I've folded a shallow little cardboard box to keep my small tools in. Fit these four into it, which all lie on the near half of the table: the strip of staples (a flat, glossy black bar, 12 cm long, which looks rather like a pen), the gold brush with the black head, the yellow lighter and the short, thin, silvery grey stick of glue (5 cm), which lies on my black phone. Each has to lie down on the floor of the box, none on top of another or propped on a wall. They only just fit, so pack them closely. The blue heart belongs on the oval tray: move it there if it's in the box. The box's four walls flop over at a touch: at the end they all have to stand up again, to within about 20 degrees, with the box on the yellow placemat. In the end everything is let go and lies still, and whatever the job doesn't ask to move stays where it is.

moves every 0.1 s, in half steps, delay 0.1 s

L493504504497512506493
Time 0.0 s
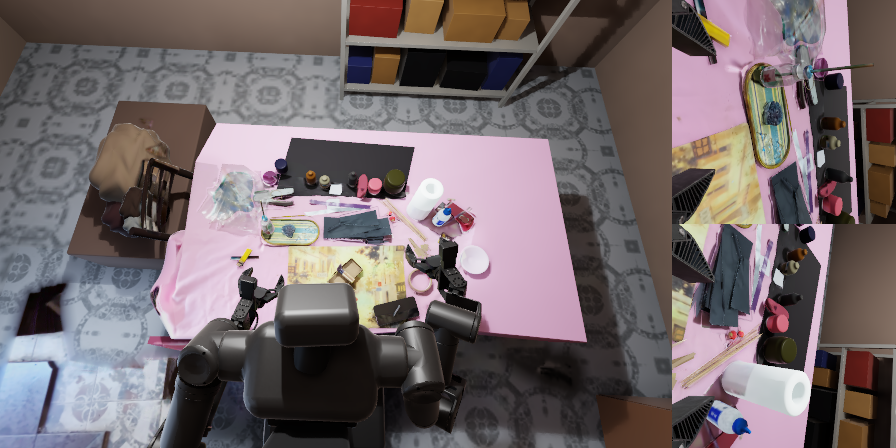C570 R574761333482559579598501522108e563747209 L438793314520558579597500476108e406722187

L486510509493522513493
L472510517492534523494
L469512523490544527500
L462514527491548533500
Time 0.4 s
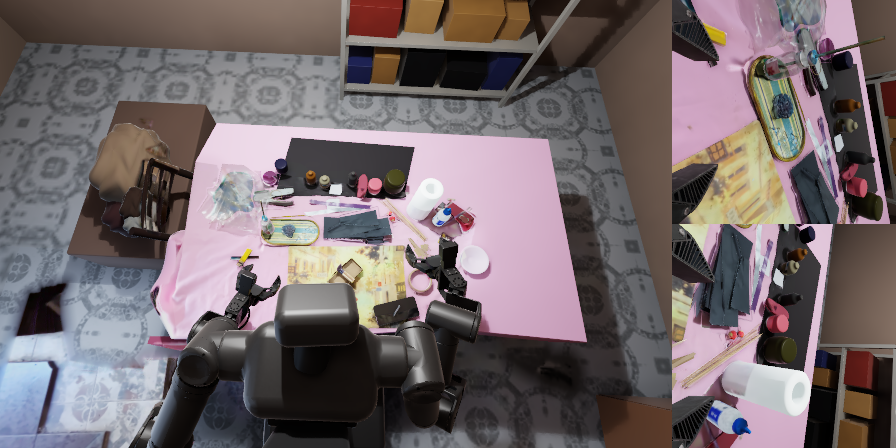C570 R574761333482559579598501522108e563747209 L435796315528565571590507457101e395723194

L461516526491550533500
L461518526489550531500
L458518526488550533500
L459518527488550533500
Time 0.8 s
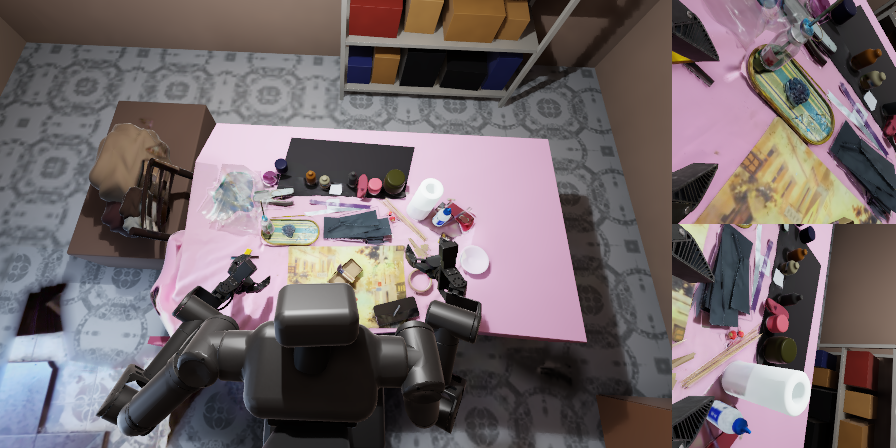C570 R574761333482559579598501522108e563747209 L428800319535578552565520427101e375719214

L462520525488550533500
L461520523488550533500
L464520523488550530500
L462520525488550530500
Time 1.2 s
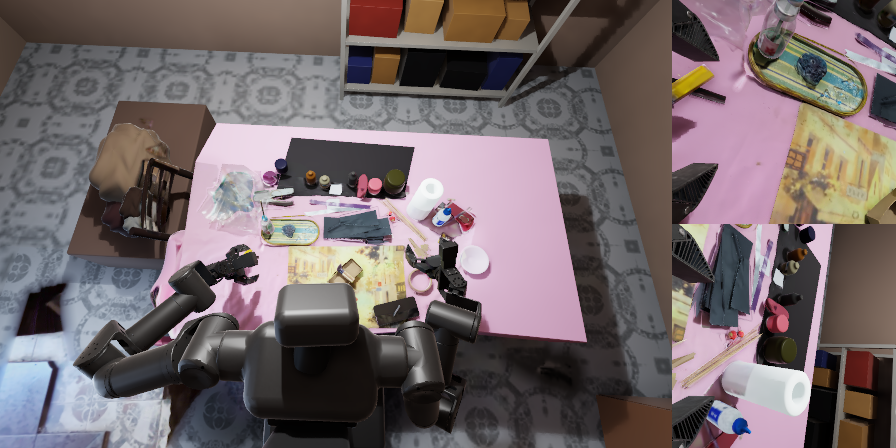C570 R574761333482559579598501522108e563747209 L421804323532590531529522407101e363711237

L461520526488550533500
L462518527488550533500
L466518529488550530500
L468518527488548527500
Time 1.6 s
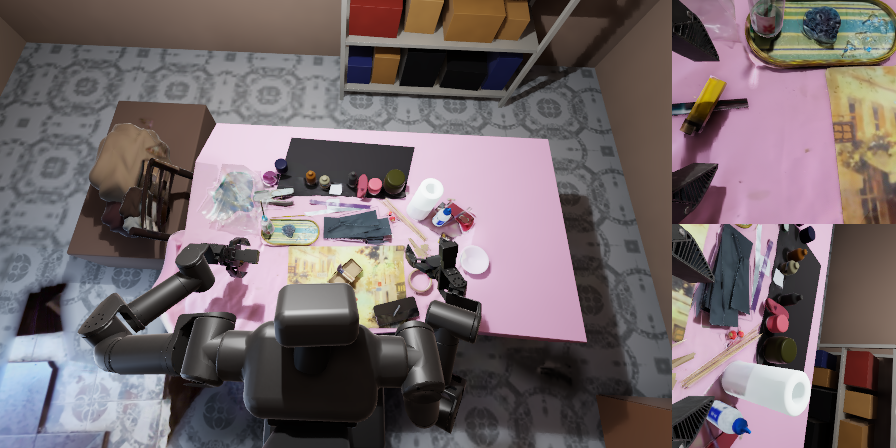C570 R574761333482559579598501522108e563747209 L413809326517598512488514402101e362710252

L469516526489544526500
L475512523492534520500
L483510517493526516500
L490506510497514509500
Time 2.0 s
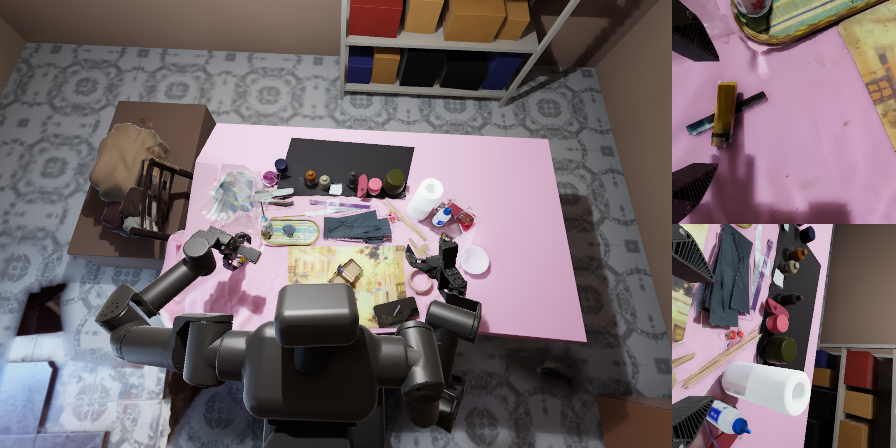C570 R574761333482559579598501522108e563747209 L407812330502600501458501409101e366716259

L499502504
hold
hold
hold
R483512495494488494460 L500510494500504500500
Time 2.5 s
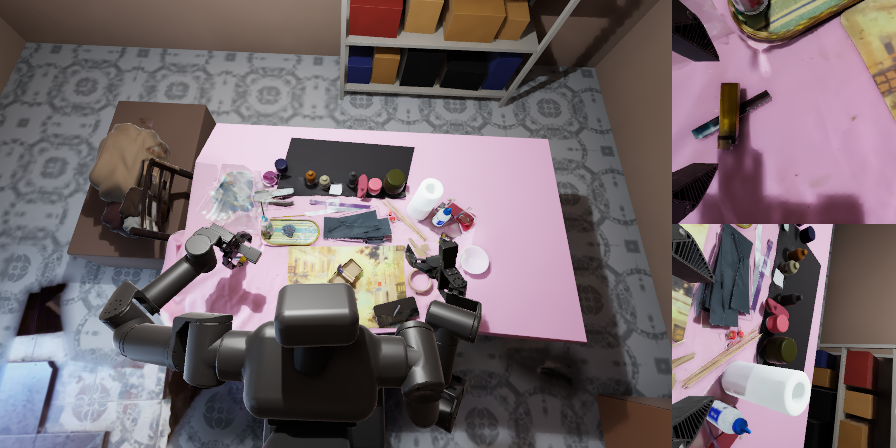C570 R574761333482559579598501522108e564747209 L406813331500600500455500411101e367717261

R464522488490476487460 L498518490500510500500
R442538480484460482460 L498528490499506501500
R425550474480450478460 L497534494
R422556471476446473471 L503534497
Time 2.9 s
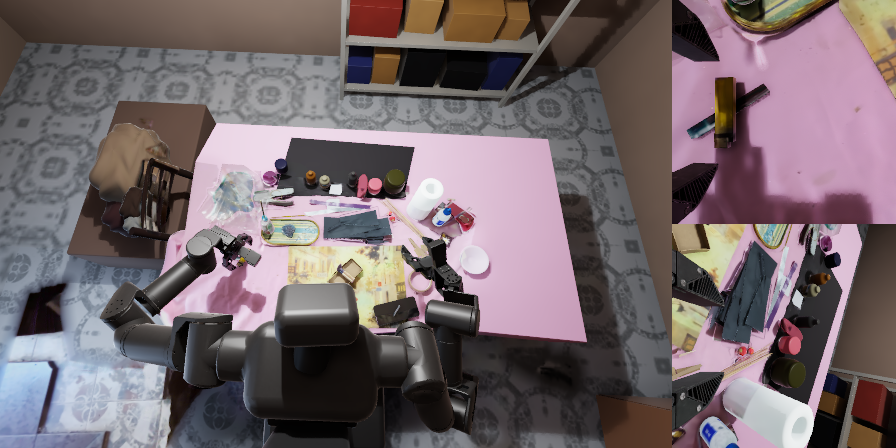C570 R565766330473567569591494541066e575742209 L406816330499600500451500413101e367718261

R418556470476444473481 L501530499
R419552471477444475492 L503522500
R420552473477444475500 L503518500
R415554473474456472500 L501510501
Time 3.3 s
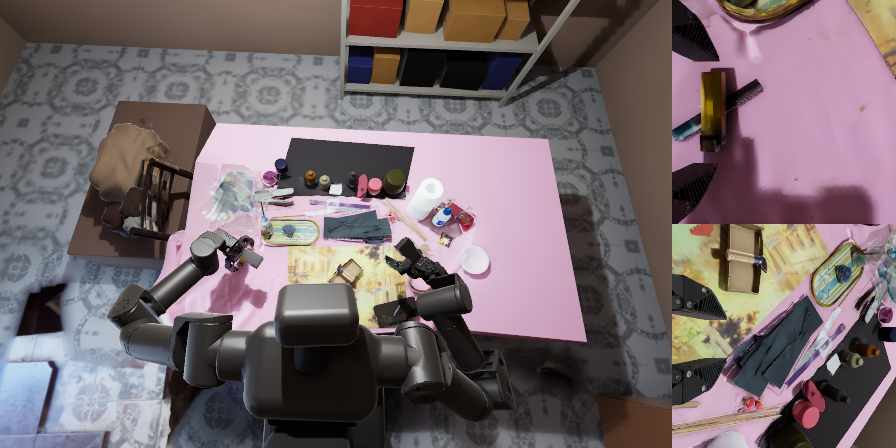C570 R548777324464582543566490574042e595732221 L406822330499600500451500413101e369721261

R410556472474468469500 L501508499
R398556476478474479500
R435530492490488487500e505468633
R473504502496502487500e522426630
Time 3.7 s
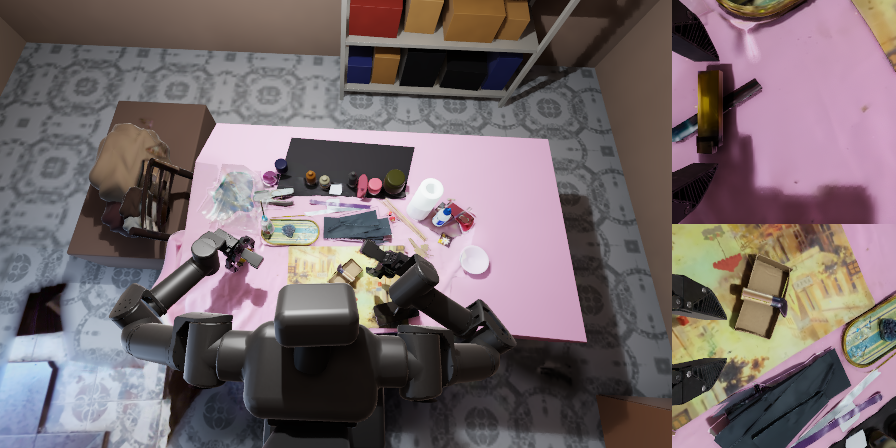C570 R531790317471593521548496588042e599730249 L406823330499600500451500413101e369722261

R462514496487510473500e480428687
R425534480475510462500e420442729
R389544465465510452500e365450757
R385536466464510448500e344444753
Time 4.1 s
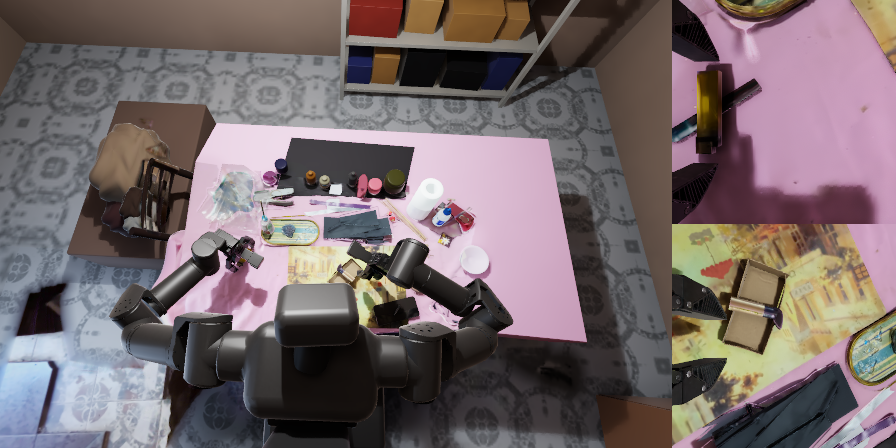C570 R524798315475596516548498588042e597727264 L406823330499600500451500413101e369722261

R396528472464510443500e330434742
R440514490472510442500e353434700
R483502509482508447500e385436653
R514496522491506455500e421446604
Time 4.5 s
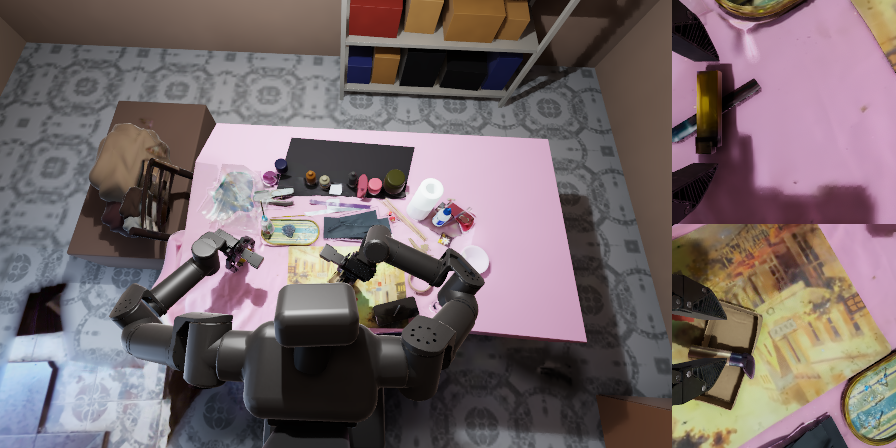C570 R506803308484599502549507587042e584725284 L406823330499600500451500413101e370722261

R522496527500504472500e457464556
R510500518503500491500
hold
hold
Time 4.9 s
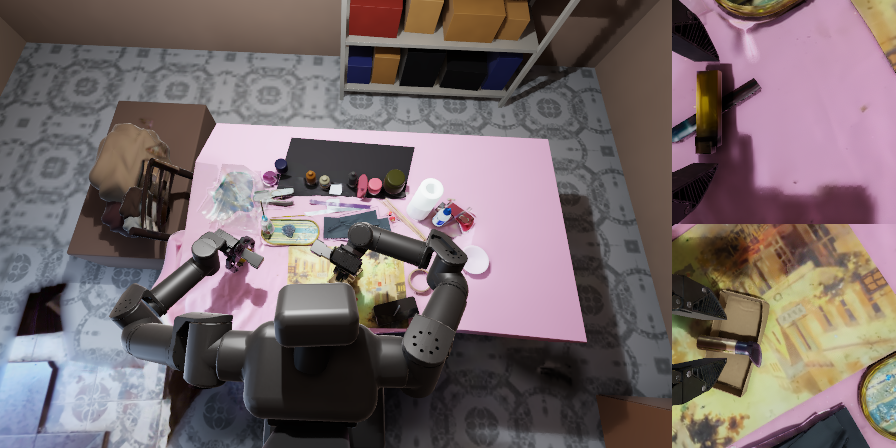C570 R508803311500600500552501586042e575720296 L406823330499600500451500413101e370722261

hold
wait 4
L500500500500500500468
L500500500500500500468
R501504499500508500500 L500500500500500500473
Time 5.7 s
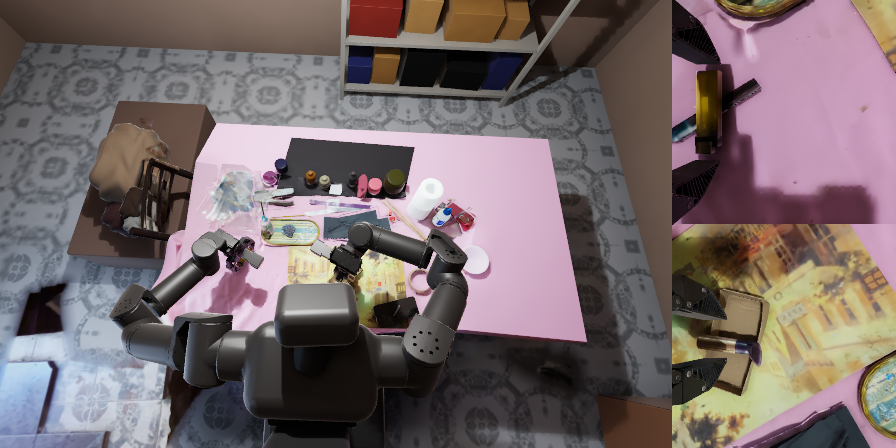C570 R509803311500600500552500586042e575719296 L406823330499600500451500413090e370722261

R504508499500516500500e511482505 L500500500500500500488
R508512497499518499500e516482504 L500492500500500500488
R511508503501516499500 L500484500500500500488
R506518500501510499500 L499476501
